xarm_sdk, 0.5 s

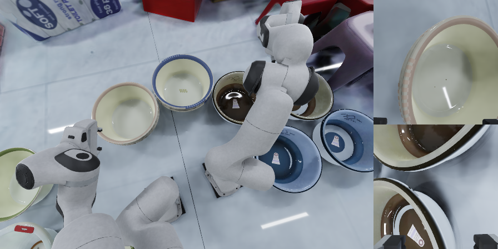R 417 -712 189, -52 2 -85, 85 -3 -52, 53. L 324 305 292, 42 -26 -87, 73 -47 49, 77. Camera 75 -2 926, 26 -10 -96, -38 -93 0
right.set_servo_cartesian([417.2, -712.4, 189.3, -148.7, 0.0, 88.0])
right.set_gripper_position(572)
left.set_servo_cartesian([324.4, 305.3, 291.9, 150.5, -0.1, 57.6])
left.set_gripper_position(837)

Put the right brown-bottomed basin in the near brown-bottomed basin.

right.set_servo_cartesian([410.5, -745.8, 175.7, -148.5, -0.2, 96.8])
right.set_gripper_position(575)
left.set_servo_cartesian([324.5, 305.2, 291.9, 150.5, 0.0, 57.7])
left.set_gripper_position(848)
